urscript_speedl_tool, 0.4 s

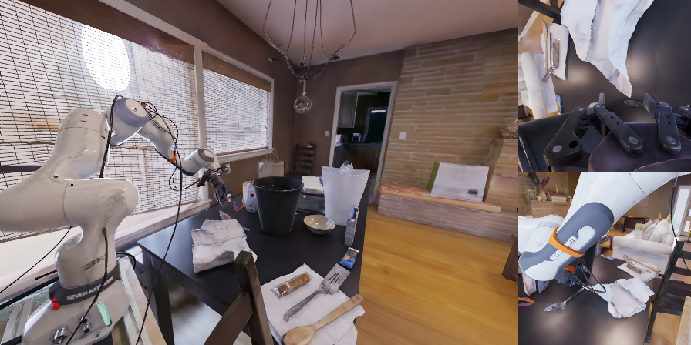R -169 385 907, 42 74 -52, -54 67 52, 65. Camera 544, 0 23 97, 100 -1 0

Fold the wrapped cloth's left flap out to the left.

speedl(in_tool([0.035, -0.025, -0.050, -0.23, -0.07, 0.17]), a=5)
rq_move(0)
